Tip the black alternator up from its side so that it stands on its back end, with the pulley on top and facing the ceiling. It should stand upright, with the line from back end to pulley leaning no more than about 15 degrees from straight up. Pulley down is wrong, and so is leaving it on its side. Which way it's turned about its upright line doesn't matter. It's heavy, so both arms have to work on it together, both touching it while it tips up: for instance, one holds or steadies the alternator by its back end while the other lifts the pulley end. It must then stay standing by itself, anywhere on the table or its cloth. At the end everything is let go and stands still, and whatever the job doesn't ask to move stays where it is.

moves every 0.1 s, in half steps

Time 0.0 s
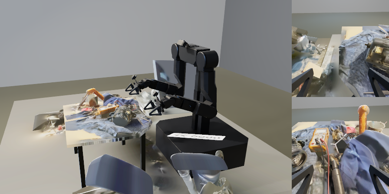C521 R463674745413537467466503594099e570685795 L500672641411535469468502595099e615684667

L495514526501510503460
L489528551501518504460
L494534542502514501460
L494546547503516497479
L491542556501520503495
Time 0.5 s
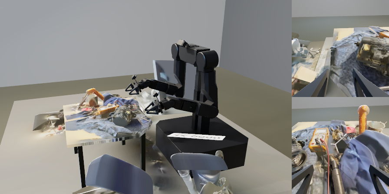C521 R463674745413537467466503594099e570685795 L499675649406529480479500598043e617684668

L492548567502522501500
L495558568504522499500
L491554569504524501500
L493552563503522499500
L490552558502522501500
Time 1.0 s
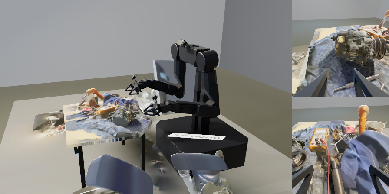C521 R463674745413537467466503594099e570685795 L496683666403523498497497600043e619684669

L488548553502522501500
L489548545501518498500
L488536534500514500500
L486526527498512499500
L485520520498510499500
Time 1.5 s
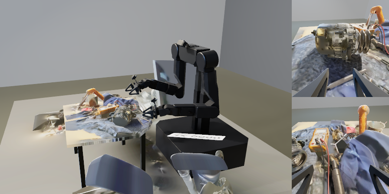C521 R463674745413537467466503594099e570685795 L494691676403522511510495599043e618684668

L487516514498510499500
L487518512498508499500
L489516509498506499500
L490514511498508499500
L490512511497508501500
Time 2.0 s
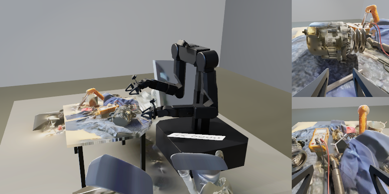C521 R463674745413537467466503594099e570685795 L492693679403520516515495599043e616684667

L490512509498506499500
L494512504
L495508502
L496506501
L496506501
L496504501
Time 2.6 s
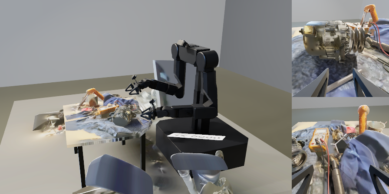C521 R463674745413537467466503594099e570685795 L491694680404520517517495598043e615684666

L497504501
hold
L501504498
hold
hold
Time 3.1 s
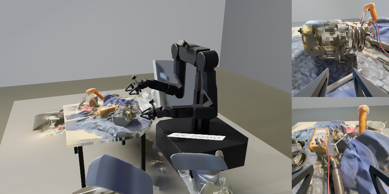C521 R463674745413537467466503594099e570685795 L491694680404521518517496598043e614684666

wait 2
L479506505
L460512512
L447514513500502500500
L449512518
L459512520
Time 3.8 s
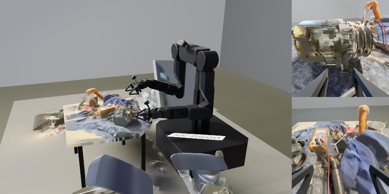C521 R463674745413537467466503594099e570685795 L482696680404521519519497598043e605684664

L466512520
L478508516
L485504512
L494500511499500502460
L496500511500500500460
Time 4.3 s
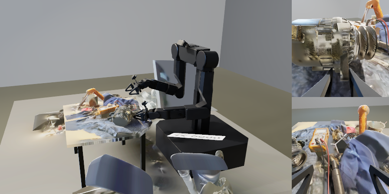C521 R463674745413537467466503594099e570685795 L478698682404521520520497598021e601684665

L498498512502500501472
L497496503502498501488
L497498503502498501488
L497496503502498501488
R507500479499490502500 L500498494502506501490
R515502457499480504500 L503498484502512501490
R524508438499472504500 L506498470502520501490
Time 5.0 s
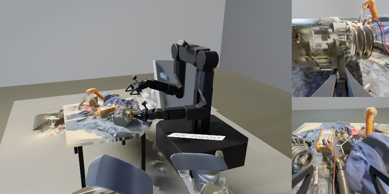C521 R465672739415534459457504590099e569685795 L479698682406521526526496596013e601683662

R527516433499470502500 L508498458500524500490
R519522456501478498500 L506498464498516499490
R520526454501478498500 L502498465497514501490
R523526445501474503500 L504498463499520502490
R521526450502478501500 L502498458498516499490
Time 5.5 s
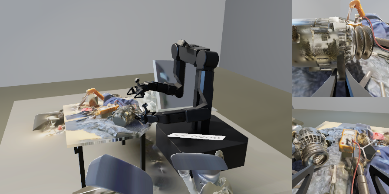C521 R471676725426531441438503579099e567684797 L481698677413520545545496589013e598679648

R520528450501478498500 L498498463498510499490
R521526440499474502500 L498498470500510500490
R514524448501478503500 L497498467500508500490
R508522452501480503500 L498498474
R505518455501480503500 L498498480
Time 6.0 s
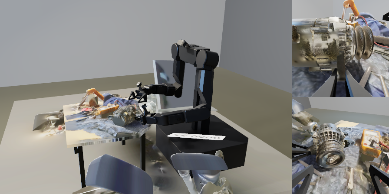C521 R477680712438529427424502565099e564684798 L481698675417520553553496585013e595676643

R502520458502482501500 L498498480
R501514466500486500500 L498498480
R498512482500492500500 L498498480
R497508484500494500500 L498498480
R498508482502492501500 L498498482
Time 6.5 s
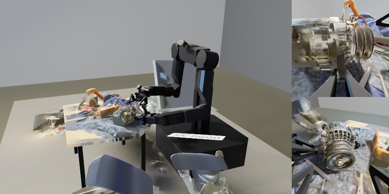C521 R478683706445529421418502558099e559683797 L481698675417520553553496585013e595676642

R496506480501490503500 L498498482
R495506483499492502500 L499498485
R494508487500494500500 L498498487
R496508486502494501500 L498498489
R494506485502494501500 L498498489
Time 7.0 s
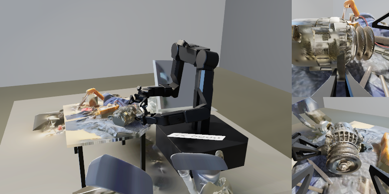C521 R478684702450528418415501553099e556683796 L481698674417520553553496585013e595676642

R495504490 L498498489
R495502496 L498498489
R496502499 L498498489
R496502499 L498498489
R496500499 L498498489
R496502499 L498498489
R496500499 L498498489
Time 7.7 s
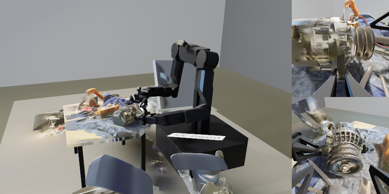C521 R478685701451528418414500552099e555683795 L481698674417520553553496585013e595676642

L498498489
L497498490
L498498489
L497498490
L497498490
L497498490
L497498490
R488504487 L498498493
R473510474 L499498496
R468522464 L499498497
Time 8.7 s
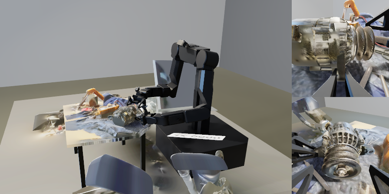C521 R474686699450528418414499551099e551682794 L481698674417520553553496585013e595676642

R471536460500502500500 L500498500499500502490
R485550459
R492556463
R495546479
R498538487
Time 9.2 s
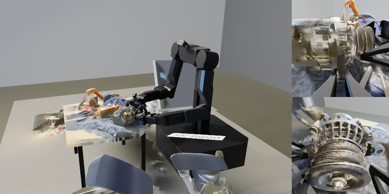C521 R470696693450528418414500552099e546682789 L481698674417520553553496585013e595676642

R503518491501500498467
R504506489501500498467
R500500494500502500480
R500498494500502500479
R500500494500502500479
R499488491503502499490 L498492499503500499490
R497478490506502496490 L499484497506500496490
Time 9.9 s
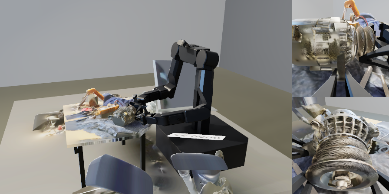C521 R471697692451531418414500551088e546682788 L481698674418521553553494585013e596676642

R503464492509502493490 L502474501513500492490
R507452498511500493490 L509466505517500493490
R517446506513500494490 L520464515519500494490
R526436511513500494490 L529458527523500495490
R530436519512500496490 L534458535525500494490
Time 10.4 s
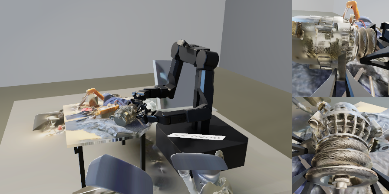C521 R474693692457551426414502551088e546682785 L484694674420524555550477584014e598676643

R526432522510500497490 L533458539525502494490
R527434526514502496490 L530456542527502495490
R525430526514502496490 L529456544529502495490
R518430521516502497490 L526458534530500493490
R516434516517502495490 L522458529530500493490
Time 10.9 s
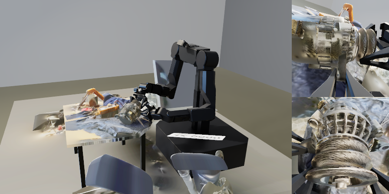C521 R482687697465570438414503551088e545682783 L492690679423523559545454576015e605678646

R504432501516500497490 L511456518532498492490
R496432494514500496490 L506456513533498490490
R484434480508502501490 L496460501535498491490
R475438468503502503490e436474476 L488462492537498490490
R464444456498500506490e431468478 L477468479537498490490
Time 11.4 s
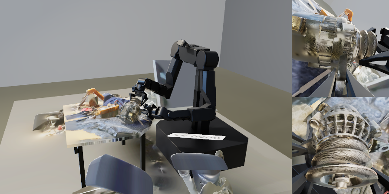C521 R481680693472582450415503552088e536678775 L492686677425518564534428560016e605679647

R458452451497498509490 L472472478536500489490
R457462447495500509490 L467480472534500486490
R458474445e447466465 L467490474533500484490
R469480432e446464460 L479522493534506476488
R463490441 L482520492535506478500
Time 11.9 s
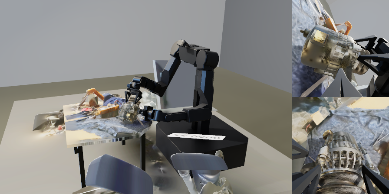C521 R471671681467578447414498551068e522671769 L486682665426510566520409536000e598678645

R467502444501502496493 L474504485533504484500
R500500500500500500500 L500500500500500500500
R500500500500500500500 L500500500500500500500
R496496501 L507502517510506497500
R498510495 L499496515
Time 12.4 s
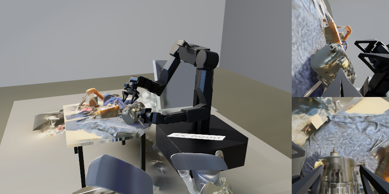C521 R467671678467578447414499552065e518668766 L483682660425508566515405528000e596677644

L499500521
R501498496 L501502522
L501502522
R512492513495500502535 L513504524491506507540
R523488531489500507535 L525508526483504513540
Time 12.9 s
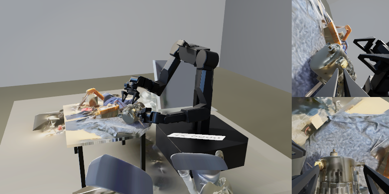C521 R468669678466577446414498551088e519668767 L484681660425508566519407532019e596677644

R541484548482500509521 L538512526478504514535
R550498568483502507500e548536582 L550516528472506514514
R540500550488502504500e531522564 L535504523481504512500
R539492545490498509500 L529496527482506515500
R550492545484498509500 L531500534475506517500
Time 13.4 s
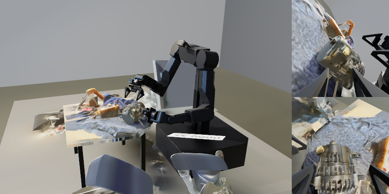C521 R474667689460567437415499553099e527674781 L491684662424513564529419551042e603677644

R551500541488498504500 L530502529483504511500
R544510556490500505500 L533504533481506512500
R544498556482500509500 L532504536473506518500
R541504548488500504500 L526498530483506513500
R543518547490500503500 L529502533483506513500
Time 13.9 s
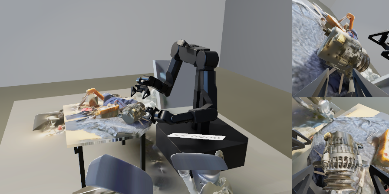C521 R484668700457557431415500553099e540678795 L496687666423517562538434565042e609678645

R542510549484500509500 L529502538474504521500
R549526559484500509500 L536504544472506520500
R549540555485500506500 L534504543472506520500
R529524533493502502500 L517492531485504514500
R519524524492502504500 L514490532487504512500
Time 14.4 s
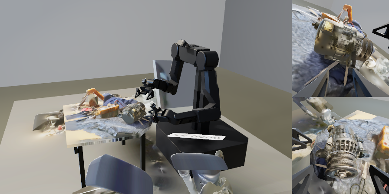C521 R491673709453543423415501553099e554679808 L502690671422522559547458578042e615678647

R516522516487500508500 L513492536483504518500
R519544526495502502500 L518494540487504514500
R514550522498502499500 L516496539487504512500
R506540513498502499500 L511492536488504515500
R502536511500502500500 L507490534492504512500
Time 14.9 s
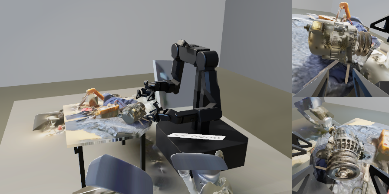C521 R492677710451534420415501553099e559679811 L504692675420523556551475582042e618679650

R505534510500502500500 L508492532492502510500
R507532511 L508492530493502508500
R507526509 L510492533493504508500
R507518509 L510494533489504513500
R508514507 L509492535489504513500
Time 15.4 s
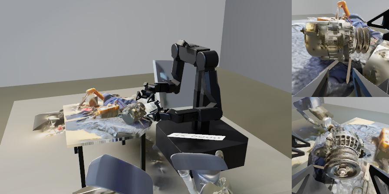C521 R492680711450533420415501553099e560679812 L505693677419523553552489584042e619679652

R508512507 L510492533495504507500
R508512507 L505488529
R508512507 L504488525
R506510506 L504490525
R502504505 L502490524
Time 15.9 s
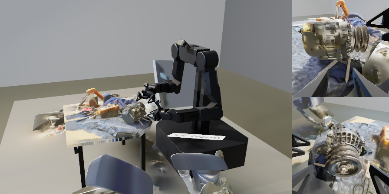C521 R493681711450534420415501553099e561679812 L505692678419523553553491585042e620680653

L504490525
L504494518
L504498512
L502502507
L500500506
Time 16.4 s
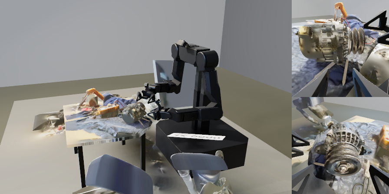C521 R493681711450534420415501553099e561679812 L506691680419522554553491584042e620680654

L501500504
hold
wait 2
R489506488 L487502506503500499500
R479510476 L476504513506500500500
R473524463 L466508518506500500500
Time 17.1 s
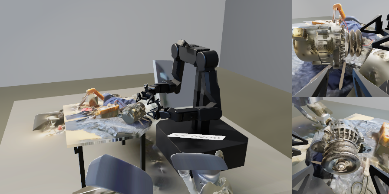C521 R491684712449536422416500554099e561679812 L504691683419520555555490583042e619681655

R468522457 L463512510
R481516462 L473514503503498497500
R487518470 L480514502
R488518475 L482514502
R486516472 L480512502
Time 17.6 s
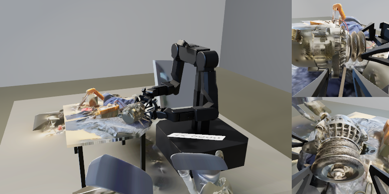C521 R488691707449535422416500554099e558680808 L499692686419519556554488583042e614682657

R490510473 L482508498
R491506476 L486510497
R493502477 L489510496
R493504478 L490510499
R493504478 L489508496
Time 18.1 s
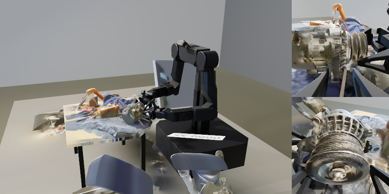C521 R487694706449536422416500555099e557680806 L498692687419519556554488583042e612682658

R494504481 L489508496
R494498481498498499467 L489508494499498497460
R496492482498498499467 L491508495499498497460
R491488484497500501481 L493506495501498498472
R491488484497500501481 L501504504503502499488
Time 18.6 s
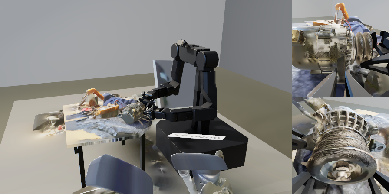C521 R488696705450536421415500553086e557681806 L496693685418520554552489584013e611682658

R488488485497500501481 L498504506502502501488
R488486485 L499506504501502498488
R490486486 L501506504
R490488486 L501506504
R490486486 L501506504
R490486486 L501504504
R490486486 L501504504
R490488486 L501506504
R490488486 L501504504
R490486486 L501506504
R490488486 L501506504
R490488486 L501506504
R490488486 L501506504
R490486486 L501506504
R490486486 L501506504
R490486486497500503514 L501506504
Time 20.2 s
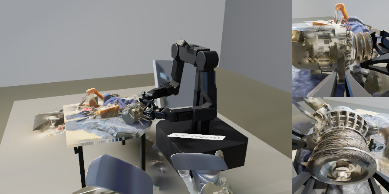C521 R487696705450536421415500553086e557681806 L496693685418520554553489584013e611682658

R490486486497500503512 L501506504
R490488486497500501510 L501504504
R499496489 L501504504
R505504498 L501504504
R504504499 L501504504
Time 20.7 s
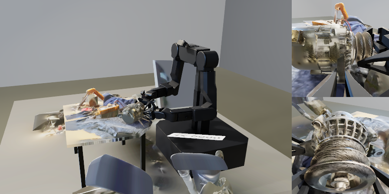C521 R486694703450535421416500553096e556681804 L496693685418520554553489584013e611682658

L501504504
L501504504
L499504504
L499504502
L501504504
L501504503
L501504504
L501504504
L501504504
L501504504
L499504502
L501504503
L501504503
R500498500500500500494 L501504503
R500494500500500500494 L499504502
R500494500500500500489 L499504502
R500494500497500501493 L501504503
R497494501 L501504503
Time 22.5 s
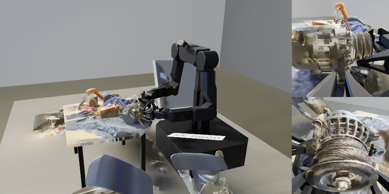C521 R486694703450535421415500553086e556681804 L496693685418520554553488584013e611682658

R497496501 L501504503
R497494501 L499504502
R497496501500500500494 L496504505
R498498499500500500494 L494506506
R500498500500500500480 L492506510
R500500500500500500480 L487508512
R500498500500500500481 L487508512
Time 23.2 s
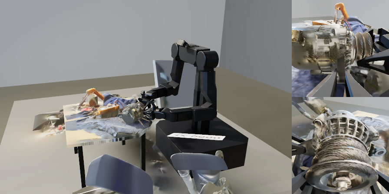C521 R486694703450535421415500553086e555681804 L496693685418520554553488584013e611682658

L489506513
L491508514
L491506514
L492506512
L491506514
L491506514
L491506514
L491506514
L491506514
L491506514
L491506514
L492506512
R499486497503500499490 L494494504505502498490
R497474497506500496490 L497482497508502494490
R493458489513500492490 L491474489516500491490
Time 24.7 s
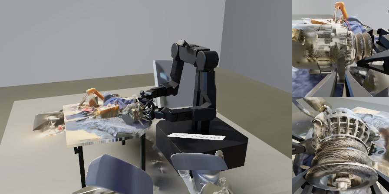C521 R486694704452543423415501553086e554681803 L496692685420522556553481583014e610682657

R492444480518500489490 L489464482523498489490
R486432472518500489490 L484460473525496490490
R480428467518500491490 L481456468527496490490
R475426462517498493490 L480456466527496490490
R476430460518498491490 L479458463527496490490
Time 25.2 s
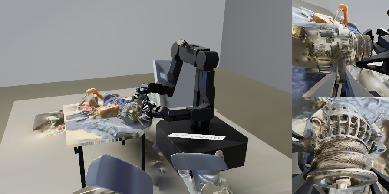C521 R484687700462569438416501554086e543680793 L493687682424521562548453574015e605682655

R471432456518500491490 L476462460527494488490
R468434451517500493490 L475462455528494486490
R467440444510500497490 L473464455530494487490
R461446442504500501490 L470470452530494487490
R460454438 L470478447529494485490
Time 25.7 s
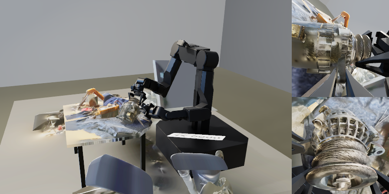C521 R478679693469581450416501554086e529675779 L489682675428514567538427556015e600681653

R460462433494500504490e444466455 L470484445529494485490
R462472432494498504490e445464458 L472492446527494482490
R464478433 L473500444528494480490
R466486433 L472504446528496480490
R464490433 L473508444529496478490
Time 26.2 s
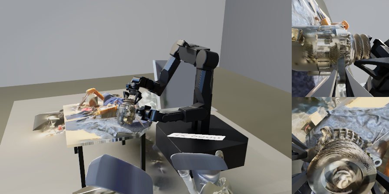C521 R470673680467579448416500554086e519668770 L482680665429506570524409533014e592679650

R466496433e458460451 L476512447529496476490
R471500437e457458458 L478514452527496478490
R481504457 L488512468515496486490
R485506465 L492510474514498490490
R483508469 L491508478517498489490
